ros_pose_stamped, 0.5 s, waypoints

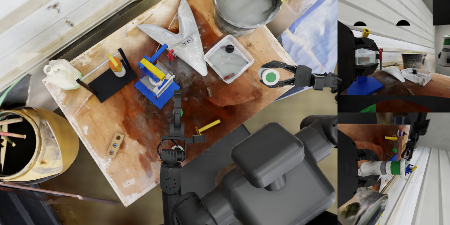R 249 -306 158, 66 67 -33, 75 -54 38, 50. L 379 30 167, 81 -58 -1, 0 0 -100, 51. Camera 226 175 1210, 10 -7 -99, -57 -82 0
right_pose: {position: {x: 0.2486, y: -0.3064, z: 0.1582}, orientation: {x: -0.671, y: -0.464, z: -0.568, w: 0.109}}
right_gripper: {position: 0.0497}
left_pose: {position: {x: 0.3785, y: 0.0295, z: 0.1669}, orientation: {x: -0.325, y: 0.630, z: -0.627, w: 0.323}}
left_gripper: {position: 0.0505}

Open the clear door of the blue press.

right_pose: {position: {x: 0.2482, y: -0.3065, z: 0.1586}, orientation: {x: -0.668, y: -0.467, z: -0.570, w: 0.107}}
right_gripper: {position: 0.0073}
left_pose: {position: {x: 0.4052, y: 0.0132, z: 0.1695}, orientation: {x: -0.324, y: 0.630, z: -0.627, w: 0.324}}
left_gripper: {position: 0.0497}
